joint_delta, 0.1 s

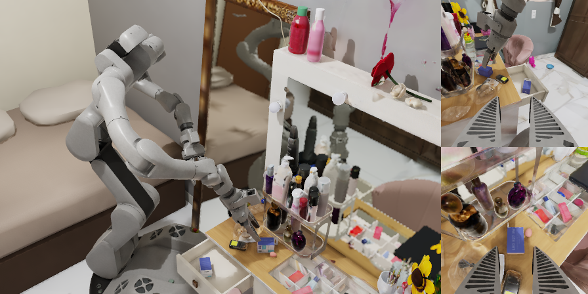R joints 17 -47 -105 -96 103 -22 -35, 573 -117 214, 47 17 -87, 34 -94 0, 67. L joints 103 27 7 -143 6 28 -28, 279 16 305, 53 -62 -58, -76 -65 0, 61. Camera 904 -1463 1579, -28 78 -56, 94 34 0

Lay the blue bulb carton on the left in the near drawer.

R494509499515493505507501 L499500502498500502499501
